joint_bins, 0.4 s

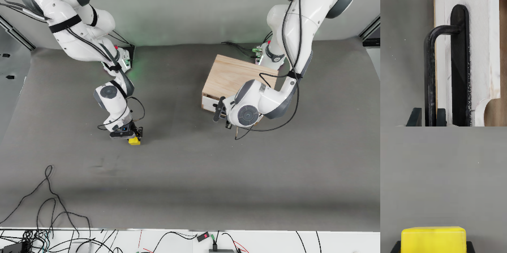R joints 26 17 -8 -137 -22 171 39, 539 -326 72, 31 0 -95, 5 -100 2, 52. L joints -17 23 -16 -104 -6 107 80, 440 204 154, -40 0 -91, -86 33 38, 13. Camera 823 27 1040, -34 -4 -94, 0 100 -4

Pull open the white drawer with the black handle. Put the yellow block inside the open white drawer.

139 111 132 133 133 105 139 36 125 153 130 168 133 112 126 0
